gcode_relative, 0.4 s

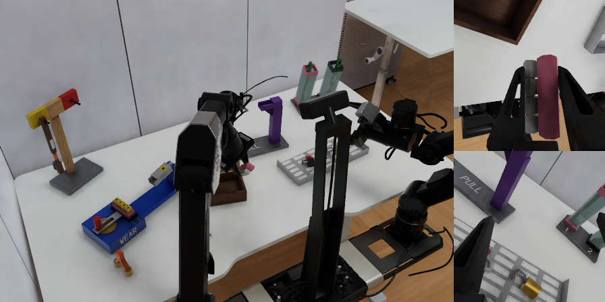R 234 -242 185, 94 32 -10, 33 -80 50, 89. L 257 58 117, 2 -36 -93, 25 -90 36, 30. Camera -504 504 922, 68 -36 -65, -48 -88 -1

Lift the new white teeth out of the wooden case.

T1 G91 G1 X-2.7 Y34.2 Z1.5 A-10.1 B-8.6 C9.7 S87.9
T2 G91 G1 X-16.4 Y-15.0 Z8.3 A-3.6 B13.7 C7.4 S16.9
